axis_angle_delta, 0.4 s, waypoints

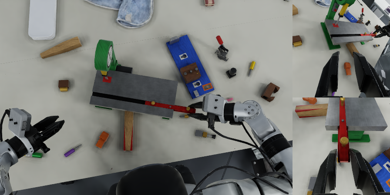R 237 -163 61, 32 80 -52, 93 -37 0, 18. L 266 202 160, 46 -78 -41, -66 -61 43, 21. Camera 81 8 926, 25 -5 -97, -21 -98 0

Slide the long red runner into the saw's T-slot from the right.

right position: 0.6 1.9 -0.1; rotation: 0.88 0.25 -0.40 0.5; gripper: 1.2
left position: 0.0 0.0 0.0; rotation: -0.87 -0.47 0.10 0.1; gripper: 2.1
